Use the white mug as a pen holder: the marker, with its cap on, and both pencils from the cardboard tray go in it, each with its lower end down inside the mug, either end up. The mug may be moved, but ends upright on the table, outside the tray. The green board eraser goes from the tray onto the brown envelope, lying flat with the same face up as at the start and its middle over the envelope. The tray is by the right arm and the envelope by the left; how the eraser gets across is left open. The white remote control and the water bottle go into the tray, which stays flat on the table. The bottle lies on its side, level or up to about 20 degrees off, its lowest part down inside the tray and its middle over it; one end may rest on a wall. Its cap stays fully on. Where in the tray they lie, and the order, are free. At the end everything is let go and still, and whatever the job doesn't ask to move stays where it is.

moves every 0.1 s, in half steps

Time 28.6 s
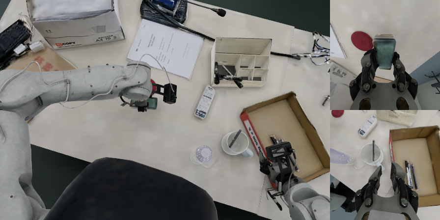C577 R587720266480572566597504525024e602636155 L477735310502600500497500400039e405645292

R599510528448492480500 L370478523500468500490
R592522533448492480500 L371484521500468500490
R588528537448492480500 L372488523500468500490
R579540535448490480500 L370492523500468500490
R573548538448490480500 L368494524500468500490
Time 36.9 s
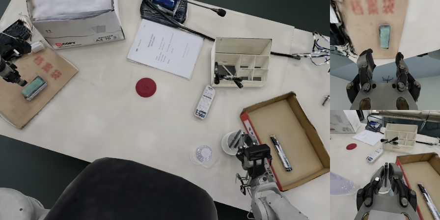C577 R568719281481527594598504519018e608646171 L364722332501600501576500435059e359634258

R500502500500500500516
hold
hold
hold
hold
R505494477
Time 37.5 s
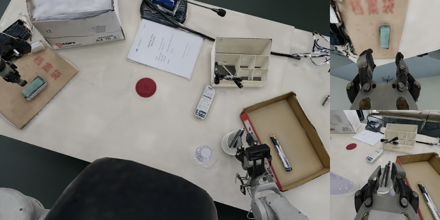C577 R568719280481527595598503519028e607645170 L364722332501600501576500435059e359634258

R511488454
R531490444484498497500
R549492446468496494500
R572492470455496487500
R581500490445494484500
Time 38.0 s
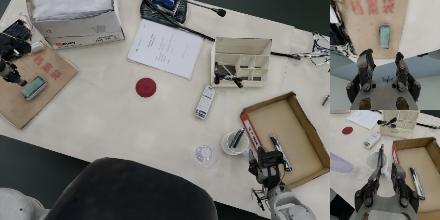C577 R579720268480554582598505521028e604634159 L364722332501600501576500435059e359634258

R583504513445492482500
R585512523445492482500
R577518532445492482506
R573524538444494480506
R564530543444494480500
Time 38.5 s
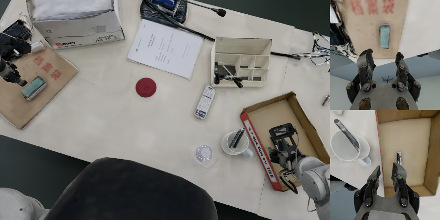C577 R598729270488592538596501526033e607642171 L364722332501600501576500435059e359634258

R559534547443492482500
R553544547447492483500
R549554548452494483500
R529558532471496489500e476550600
R512554521490500495500e480536552
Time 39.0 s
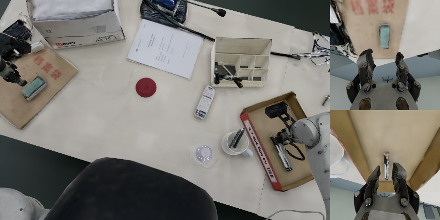C577 R610742278500600500595500532033e606656202 L364722332501600501576500435059e359634258

R503534503
R501512502
hold
hold
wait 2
R498516501500498500500
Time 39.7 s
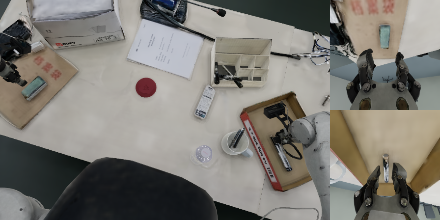C577 R610746279500600499595500531033e605659204 L364722332501600501576500435059e359634258

R498534501500496500500
R499540496
R499534496
R499524496
R499516496
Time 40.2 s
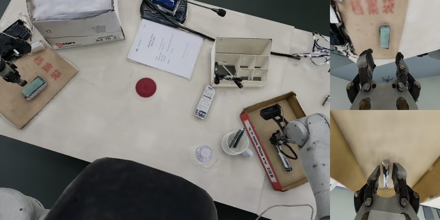C577 R610753279500600499594500533033e604661205 L364722332501600501576500435059e359634258

R501510497500500500466
R499506498500500500466
R499504498500500500479
R499502498498500501482
R499502498498500501482
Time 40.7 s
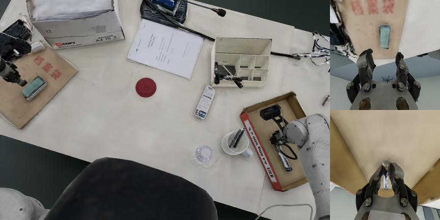C577 R610754279500600499594500533018e604661205 L364722332501600501576500435059e359634258

R499502498500500500482
hold
hold
hold
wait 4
R499476498
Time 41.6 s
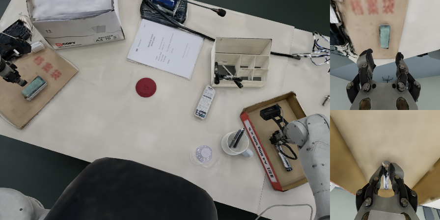C577 R610753278500600499594500533018e605660204 L364722332501600501576500435059e359634258

R497450499
R488406508512502504490
R478376514524504508490
R468374511543506512490
R458384513557506516490
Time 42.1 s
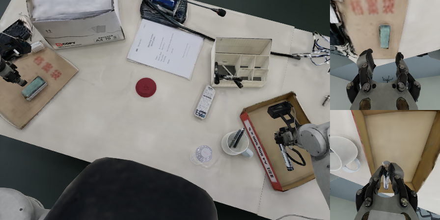C577 R605733280494599515595501530018e609653192 L364722332501600501576500435059e359634258

R450396503559506517490
R448400502557508518490
R442406499557508518490
R439408501559508517490
R431414497559506515490
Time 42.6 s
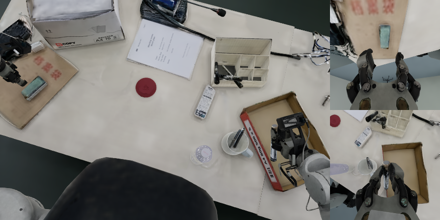C577 R589704283481570569597503523018e606636164 L364722332501600501576500435059e359634258

R427418497558506513490
R420426497556506514490
R415432499554506515490
R419456499539504509490e502492506
R421478499524502506490e509502520
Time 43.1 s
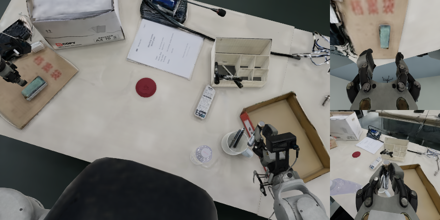C577 R570687283482531593598503518018e603630156 L364722332501600501576500435060e359634258

R445508501510500505490
R468526501
R492520501
R499506503
R503496503
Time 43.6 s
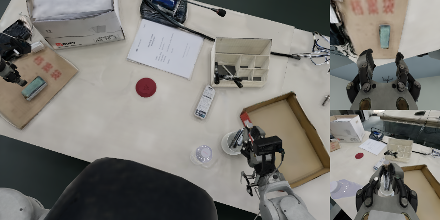C577 R564691283481528594598504519018e604633160 L364722332501600501576500435060e359634258

R503496503
R503496503
R503496503
R501496502
R501496502
R501496502
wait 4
R501522497
R501542496
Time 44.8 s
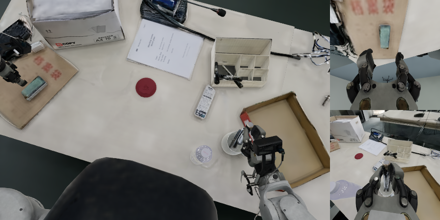C577 R564692283481527594598503519018e605634161 L364722332501600501576500435060e359634258

R500578489
R500600487
R500596487
R500580489
R500554494
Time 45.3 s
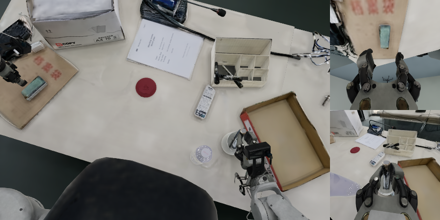C577 R565710281481527594598504519018e607642168 L364722332501600501576500435060e359634258

R500540494
R499520496502500499518
R499512496500500500518
R499506498500500500516
R499506498
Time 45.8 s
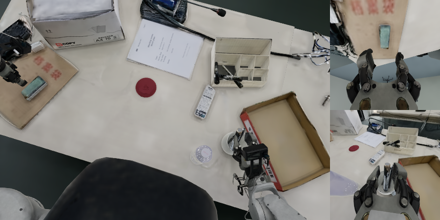C577 R565715281481526595598503519035e608644170 L364722332501600501576500435060e359634258

R499504498
R499504498
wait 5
R504494482
R507490461
R497490433500490500500
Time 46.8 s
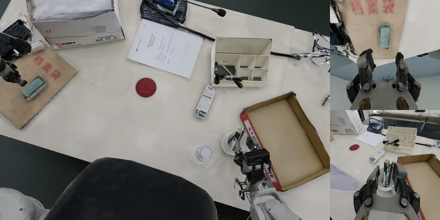C577 R565714275480526594598503520036e607642167 L364722332501600501576500435060e359634258

R484490414503482501500
R465502402505472502540
R445512401508464504540
R434528411506464504540
R424534425506464504533
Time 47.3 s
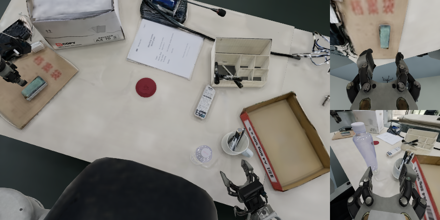C577 R552715252453518586588503548084e606636164 L364722332501600501576500435060e359634258

R422532456506470504521
R429530481504478505510
R448518508501490504500
R466512523
R483502519
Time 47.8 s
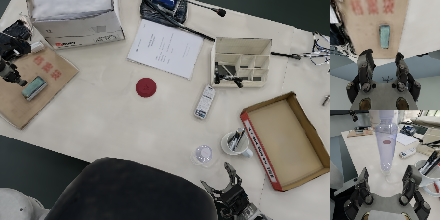C577 R539721250442516580581504559099e607645168 L364722332501600501576500435060e359634258

R493496509
hold
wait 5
R488502515
R479506531
R464506549
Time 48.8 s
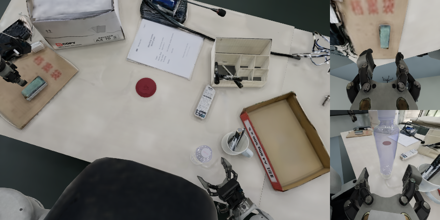C577 R535721255442516580581504558099e607649171 L364722332501600501576500435060e359634258

R457508558
R463506551
R472506540
R484506527
R488504519
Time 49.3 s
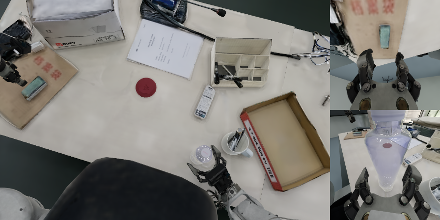C577 R527723265441515580581504559099e607657177 L364722332501600501576500435060e359634258

R495504510502498499460
R499502504502498499460
R503502501500500500460
R500500500500500500460
R500500500500500500460
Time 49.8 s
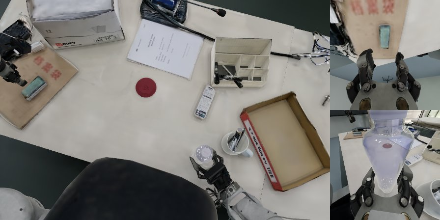C577 R527723266441515579581504559062e607658178 L364722332501600501576500435060e359634258

R500500500500500500460
R500478500500500500460
R500454500
R510438498499500498490
R519438495
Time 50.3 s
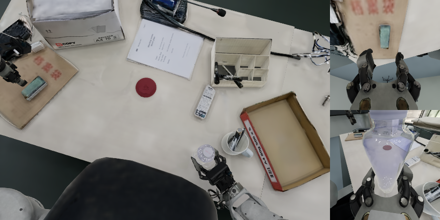C577 R528715266441516579580504559062e607651173 L364722332501600501576500435060e359634258

R555450489486504490490
R583462483474506480490
R602472489464510470490
R602480493459512468490
R602486500456510467490
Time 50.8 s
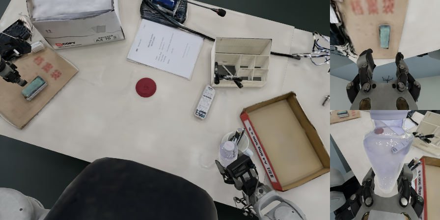C577 R547711262451548573585505553062e604630159 L364722332501600501576500435060e359634258

R601490504456510467490
R601494510457510469490e499486503
R600500513456508471490e513510525
R602512517454508472490
R599514522452510473490
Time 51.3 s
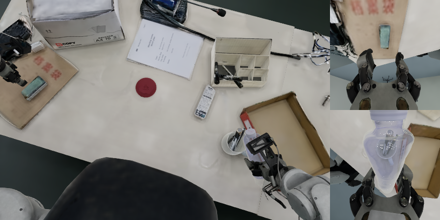C577 R576715262478589541590502543062e605632163 L364722332501600501576500435060e359634258

R596514529453510475490
R591516535453510476490
R588524538452512479490
R585530542452512479490
R578542544460508483490
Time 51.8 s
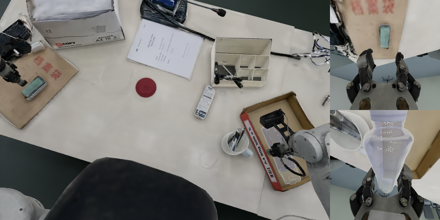C577 R596722267498600502594502535062e609652188 L364722332501600501576500435060e359634258

R583546547466506482490
R560542531481506490490
R532540518494504494490
R512528504
R502512499e499492509
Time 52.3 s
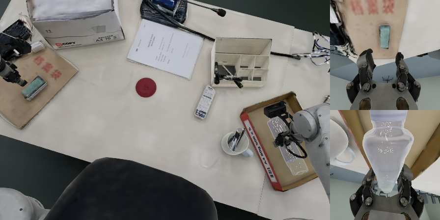C577 R608733274505599486595499532062e607650206 L364722332501600501576500435060e359634258

Re501490504
hold
hold
hold
hold
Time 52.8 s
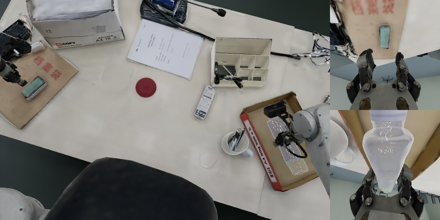C577 R608733274506599486595499532062e607649206 L364722332501600501576500435060e359634258

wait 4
R500522500
R501542497
R500568494
R500580494
R498570494
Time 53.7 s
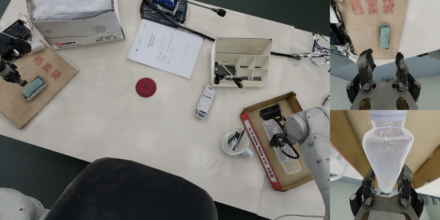C577 R609744274506599487595499532062e606652208 L364722332501600501576500435060e359634258

R498554494e492508520
R499536496e495500517
R501522497
R501510502500500500516
R498506501501498502516
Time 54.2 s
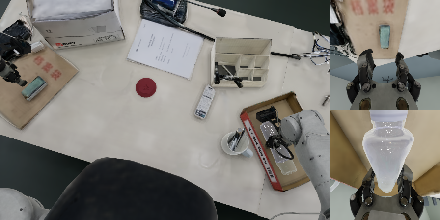C577 R608753274506599486595499532068e605654211 L364722332501600501576500435060e359634258

R499504498499498503514
R501504497
R499502498
R497502497
R497502497
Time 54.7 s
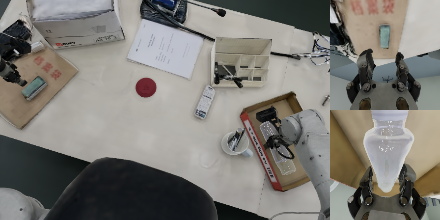C577 R608753273505599486595500533077e605653211 L364722332501600501576500435060e359634258

hold
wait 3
R500474500
R500448500
R500404511
R494378513
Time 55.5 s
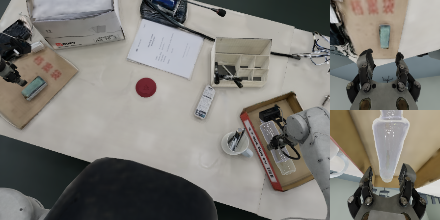C577 R608740272505599484595501532077e606649209 L364722332501600501576500435060e359634258

R480364528
R466364536
R444374546509504501500
R435380549513508500500
R418400549520518501500
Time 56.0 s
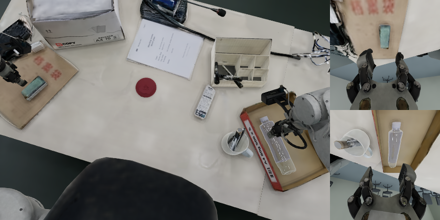C577 R595710281502599490597501526077e607634210 L364722332501600501576500435060e359634258

R407416548529526502500
R390444542534530505492e499468492
R381460536534530505492e499474496
R379486529532528501491
R373504526532528501495
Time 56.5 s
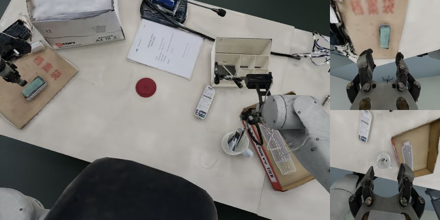C577 R567700292501598519600500495067e606628211 L364722332501600501576500435060e359634258

R375534519532528499495
R381552517531528497500
R392578513528528494500
R414592522533536486500e394406632
R441622536537546478500e383470648
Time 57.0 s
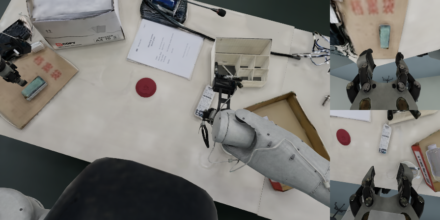C577 R542709297501593537598508479064e599624223 L364722332501600501576500435060e359634258

R458654543539554473500e378548657
R485676554534550471500e376580646
R505692560528544471500e375602632
R517672553518532474500e389588606
R521634539508516482500e412564570
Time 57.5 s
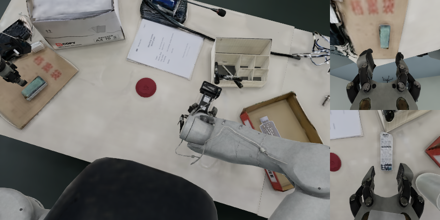C577 R538739310521583551590504456064e580634246 L364722332501600501576500435060e359634258

R512560517501502491500
R508508510
R499498504
hold
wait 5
R502514510
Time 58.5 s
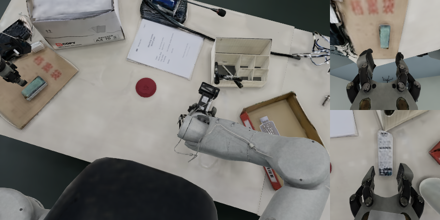C577 R539743311524582551590502456064e575637249 L364722332501600501576500435060e359634258

R502530518
R507538521
R509538520e468504518
R510530516e467496516
R508518512
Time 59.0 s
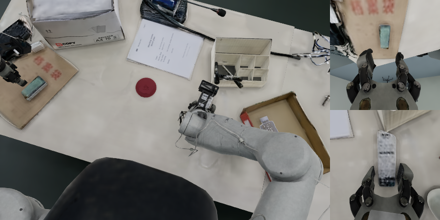C577 R541752316524582552590502456064e569640253 L364722332501600501576500435060e359634258

R507508508500502500460
R501506502498500501460
R500504500498500501460
R499502498500500500460e491492505
R499502496500500500460e492492503
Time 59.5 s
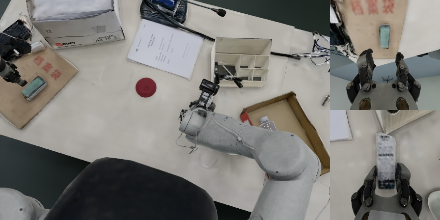C577 R541752318524582552589502455052e568639253 L364722332501600501576500435060e359634258

R499504496
R501504496
R501502496
R501502496
R501502496
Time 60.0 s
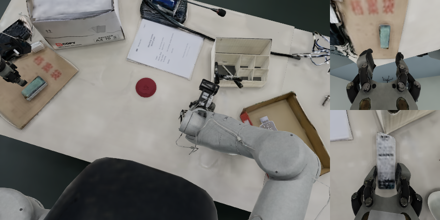C577 R541752318524582552589502455052e568639253 L364722332501600501576500435060e359634258

R499502498
R499502498
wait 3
R494484479
R488468460
R477434442
R472408429
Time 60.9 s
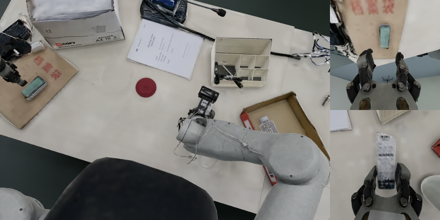C577 R539745306525583550589501454052e572633251 L364722332501600501576500435060e359634258

R472392421503490501490e528410473
R476386421503484501490e521394465
R502380440506480500490
R518380451504476501490
R553388477504476499490e546380396
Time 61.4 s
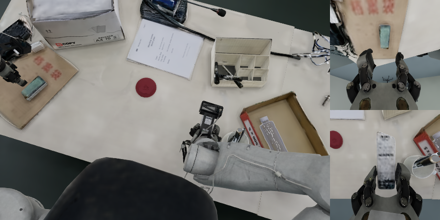C577 R537719287515584552595502470052e582610237 L364722332501600501576500435060e359634258

R577396500506478500490e536384376
R610412522508478497490
R629426532506476498490
R644446535506478498490
R652456539507480495490e528488407
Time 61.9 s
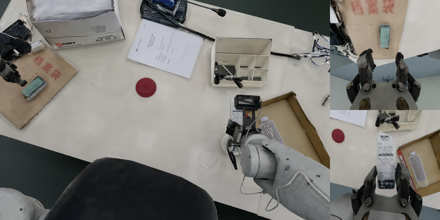C577 R563704290500584555600503494052e590592209 L364722332501600501576500435060e359634258

R656476531505480496490e533510431
R653488530506478498490
R655506519503478497490
R653518513503478497490
R648540504503478497490e542564500
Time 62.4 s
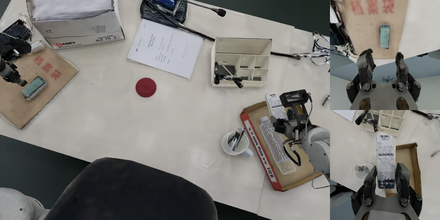C577 R594705294488583555599503516052e596597200 L364722332501600501576500435060e359634258

R642554498503478497490e545578507
R623576488502482499490
R609592484502486499490
R578610480499492498490
R555618482
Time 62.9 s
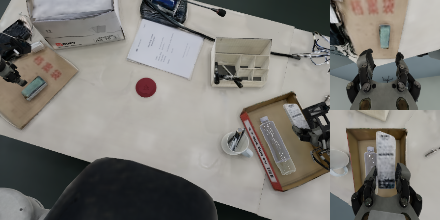C577 R623728290480582553595502532052e605619207 L364722332501600501576500435060e359634258

R524596489e511578524
R513572495e505562515
R506532504
R504508505
R503494509
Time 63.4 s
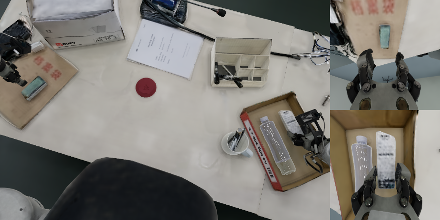C577 R624741287480583552595503532052e606629210 L364722332501600501576500435060e359634258

R504492511
R505492509
R502494506
R501496504
R501498504
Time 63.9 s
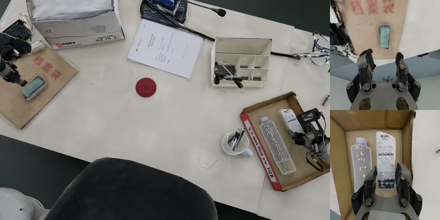C577 R625740288481583553595502532052e606630211 L364722332501600501576500435060e359634258

hold
hold
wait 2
R500520500500498500490
R500540500
R499550496
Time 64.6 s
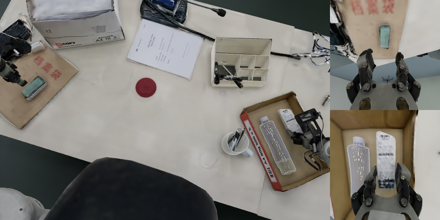C577 R625744289480582553594502533052e606633213 L364722332501600501576500435060e359634258

R499548496
R501534497
R501526497
R502514499500500500514
R500506500500500500513
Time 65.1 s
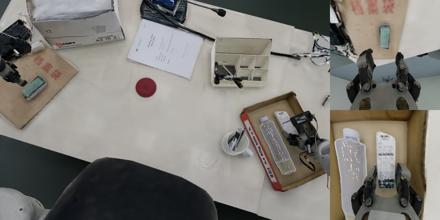C577 R625751289480583553594502533057e605638216 L364722332501600501576500435060e359634258

R500502500500500500511
hold
hold
hold
R502482499
R502464499
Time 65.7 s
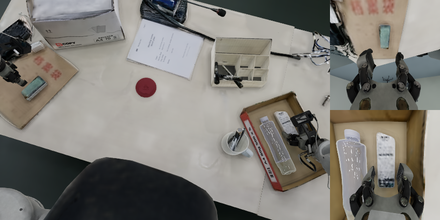C577 R625749289480583553594502533063e605636214 L364722332501600501576500435060e359634258

R500432500
R498410501
R499396504
R499396504e511454430
R499418503e510472439
